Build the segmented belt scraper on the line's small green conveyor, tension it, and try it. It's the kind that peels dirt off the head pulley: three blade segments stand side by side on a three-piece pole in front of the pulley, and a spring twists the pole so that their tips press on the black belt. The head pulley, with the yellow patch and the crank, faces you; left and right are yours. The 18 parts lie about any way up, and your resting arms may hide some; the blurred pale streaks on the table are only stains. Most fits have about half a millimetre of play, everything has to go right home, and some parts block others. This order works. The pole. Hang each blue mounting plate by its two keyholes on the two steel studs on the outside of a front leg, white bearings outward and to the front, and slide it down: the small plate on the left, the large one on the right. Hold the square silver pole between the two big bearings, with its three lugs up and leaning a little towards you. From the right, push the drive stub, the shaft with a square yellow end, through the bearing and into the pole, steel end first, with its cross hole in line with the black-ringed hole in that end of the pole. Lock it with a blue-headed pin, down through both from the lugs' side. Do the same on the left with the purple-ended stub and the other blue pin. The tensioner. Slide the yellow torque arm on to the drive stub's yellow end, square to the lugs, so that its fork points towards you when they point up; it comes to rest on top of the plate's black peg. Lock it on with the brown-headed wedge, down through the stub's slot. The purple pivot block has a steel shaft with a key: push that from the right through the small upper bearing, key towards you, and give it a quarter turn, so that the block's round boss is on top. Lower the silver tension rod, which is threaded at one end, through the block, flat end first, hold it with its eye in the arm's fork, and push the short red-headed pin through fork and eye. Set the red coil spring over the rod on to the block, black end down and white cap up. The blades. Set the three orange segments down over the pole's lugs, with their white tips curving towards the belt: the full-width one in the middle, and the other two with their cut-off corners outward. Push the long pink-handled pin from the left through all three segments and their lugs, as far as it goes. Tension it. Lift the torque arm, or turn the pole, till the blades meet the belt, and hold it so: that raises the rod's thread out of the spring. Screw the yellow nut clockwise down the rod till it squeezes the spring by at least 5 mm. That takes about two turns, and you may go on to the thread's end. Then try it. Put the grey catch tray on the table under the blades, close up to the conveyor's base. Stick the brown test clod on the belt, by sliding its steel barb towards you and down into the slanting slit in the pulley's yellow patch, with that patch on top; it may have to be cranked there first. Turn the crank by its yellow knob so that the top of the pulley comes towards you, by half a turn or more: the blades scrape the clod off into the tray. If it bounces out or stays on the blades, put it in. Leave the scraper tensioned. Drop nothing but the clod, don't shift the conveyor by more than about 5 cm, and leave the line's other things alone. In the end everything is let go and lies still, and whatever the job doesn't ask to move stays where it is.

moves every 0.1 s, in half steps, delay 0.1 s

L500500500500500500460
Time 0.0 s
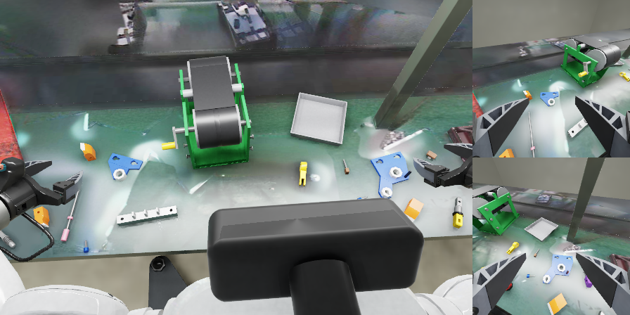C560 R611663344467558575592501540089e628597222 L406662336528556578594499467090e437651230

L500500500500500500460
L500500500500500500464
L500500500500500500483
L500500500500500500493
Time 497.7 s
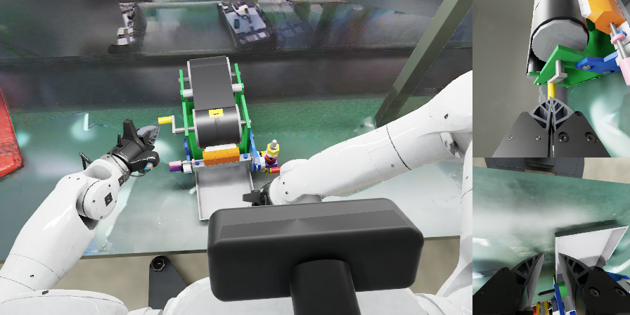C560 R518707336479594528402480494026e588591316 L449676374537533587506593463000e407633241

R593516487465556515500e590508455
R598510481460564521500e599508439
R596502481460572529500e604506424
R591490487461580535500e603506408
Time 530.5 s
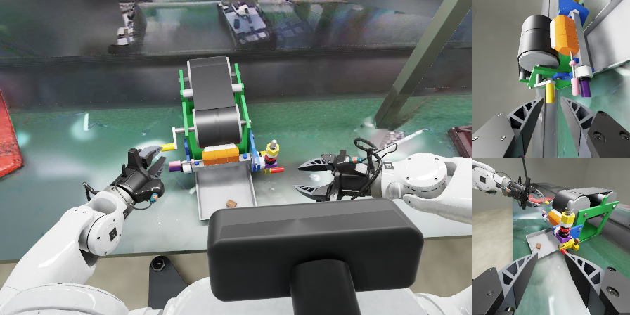C560 R537678337417548528532500595048e629593274 L453682358537534587506592462040e405629230

L499492490
L501494490
L501492492
L501492492
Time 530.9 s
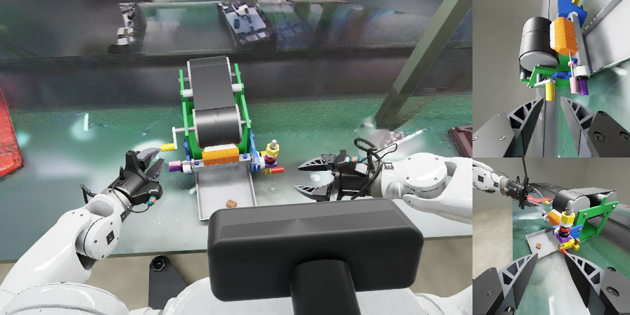C560 R537678337417548528532500595048e629593274 L452681356537534587506592462040e404627229

L499492492
L499492490
L501492492
L502494496
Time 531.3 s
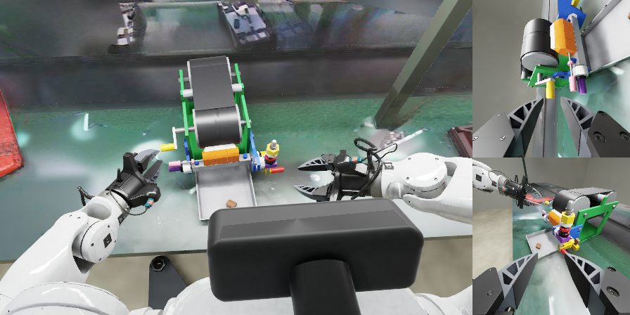C560 R537678337417548528532500595048e629593274 L451680354537534587506592462040e403626228

L504494500
L504494500
L504494500
L504494500
L504494500
L504494500
L502496500
hold
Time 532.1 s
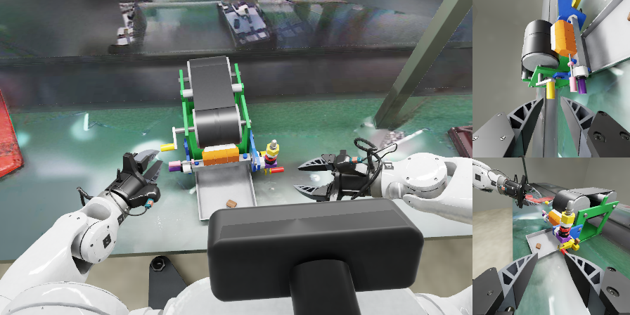C560 R537678337417548528532500595048e629593274 L451680354537533587506592462040e403625227

hold
hold
hold
hold
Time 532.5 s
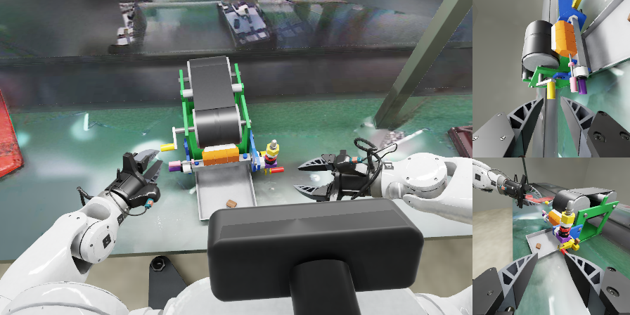C560 R537678337417548528532500595048e629593274 L452680354538533587506592462040e403625227

hold
hold
hold
hold
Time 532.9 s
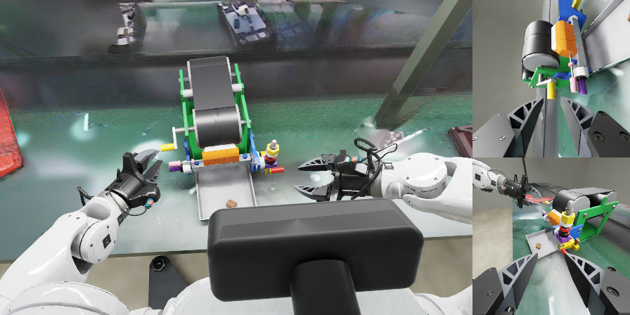C560 R537678337417548528532500595048e629593274 L452680354538533587506592462040e403625227

hold
hold
hold
hold
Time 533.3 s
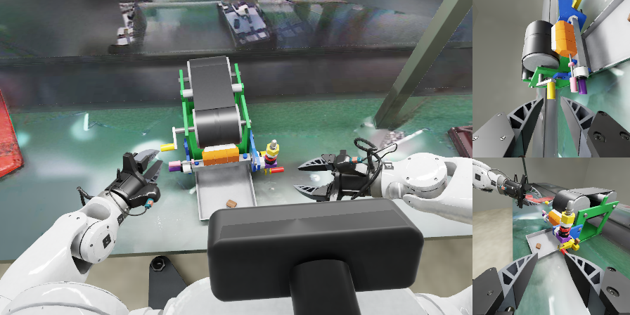C560 R537678337417548528532500595048e629593274 L452680354538533587506592462040e403625227

done
